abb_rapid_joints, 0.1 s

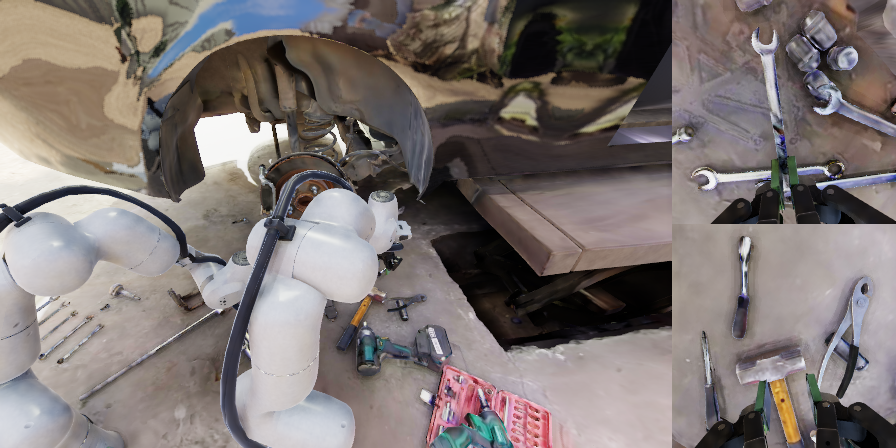R joints -16 10 -8 -124 -1 143 13, 547 -517 169, 13 -10 -99, -57 -82 1, 38. L joints -24 22 -18 -131 15 151 -9, 385 -93 27, 0 1 -100, -69 -72 -1, 9. Camera -244 -368 980, 79 2 -61, 2 -100 0
T_ROB_R: MoveAbsJ [-15.8,9.6,-7.7,-123.9,-1.4,143.1,13.2], vmax, fine, tool0;
T_ROB_R: g_MoveTo 38.1;
T_ROB_L: MoveAbsJ [-23.5,22.0,-18.2,-131.0,14.6,151.2,-8.8], vmax, fine, tool0;
T_ROB_L: g_MoveTo 8.6;

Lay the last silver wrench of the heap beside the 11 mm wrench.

T_ROB_R: g_MoveTo 37.6;
T_ROB_L: MoveAbsJ [-17.4,10.8,-21.0,-140.1,7.7,149.7,-0.6], vmax, fine, tool0;
T_ROB_L: g_MoveTo 0.0;
